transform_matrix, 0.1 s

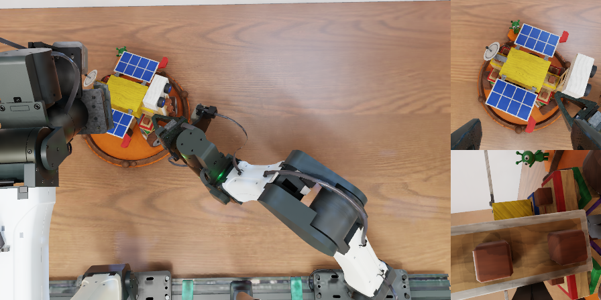R 364 186 109, 71 66 -25, -20 -15 -97, 0. L 309 258 327, 66 0 -75, 1 -100 1, 61. Camera 23 33 887, 32 0 -95, -1 -100 0
right matrix: 0.678 -0.202 0.707 0.364 -0.735 -0.147 0.662 0.186 -0.030 -0.968 -0.248 0.109; gripper: 0.000
left matrix: 0.751 0.014 0.660 0.309 0.018 -1.000 0.001 0.258 0.660 0.012 -0.751 0.327; gripper: 0.061

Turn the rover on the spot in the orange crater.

right matrix: 0.746 -0.162 0.646 0.383 -0.666 -0.169 0.727 0.171 -0.009 -0.972 -0.234 0.121
left gripper: 0.060
